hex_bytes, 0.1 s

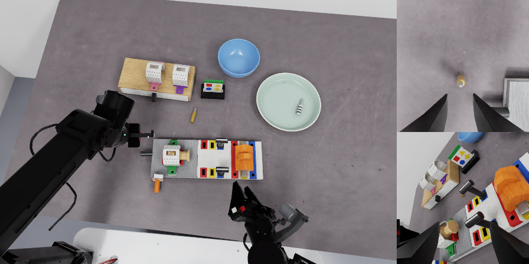R 104 623 60, -27 37 89, 61 78 -14, 52. L -197 683 207, -2 97 26, 100 2 1, 25. Camera 763, 0 95 31, 100 0 0

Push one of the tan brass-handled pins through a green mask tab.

80080080080080080070D7FE7FA808800800800BCD
